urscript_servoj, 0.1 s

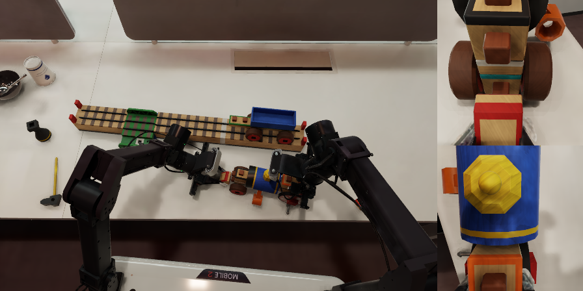R joints 18 91 74 -64 -14 -63, 290 -172 115, 4 27 -96, 99 -15 0, 31. L joints -20 117 65 -16 58 68, 322 26 20, -13 -87 -48, -99 15 0, 31. Camera 15 5 878, 43 4 -90, 8 -100 0
servoj([0.3092, 1.5877, 1.2916, -1.1129, -0.2424, -1.0992]) # right
rq_move(165) # right
servoj([-0.3540, 2.0451, 1.1367, -0.2743, 1.0046, 1.1858]) # left
rq_move(165) # left

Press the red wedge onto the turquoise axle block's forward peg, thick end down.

rq_move(255) # right
servoj([-0.3651, 2.0478, 1.1379, -0.2570, 1.0023, 1.1689]) # left
rq_move(255) # left
